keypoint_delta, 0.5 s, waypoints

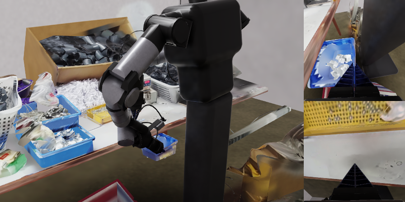R -86 796 1667, -8 99 -7, 77 11 63, 0. L 52 862 1493, 59 61 53, 63 6 -77, 4. Camera 816, 0 38 92, 100 0 0

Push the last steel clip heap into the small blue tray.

R533505460502500501502500501 L499501497496500504501501497
